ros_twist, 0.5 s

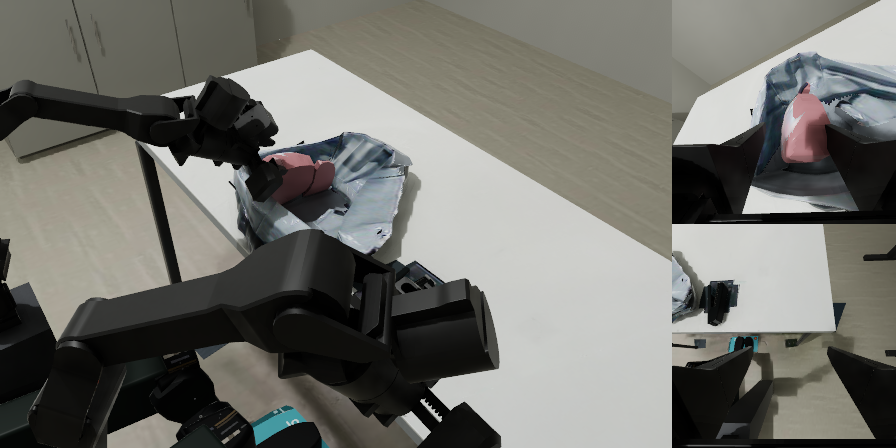R 322 -462 239, 53 2 -85, 1 -100 -2, 86. L 515 124 131, 83 9 -56, -14 -92 -36, 61. Camera 58 -688 742, 45 62 -64, 81 -59 0

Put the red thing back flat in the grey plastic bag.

right_twist: {linear: {x: 0.000, y: 0.000, z: 0.000}, angular: {x: 0.00, y: 0.00, z: 0.00}}
right_gripper: {position: 0.086}
left_twist: {linear: {x: 0.027, y: -0.021, z: -0.026}, angular: {x: -0.03, y: 0.45, z: 0.19}}
left_gripper: {position: 0.061}
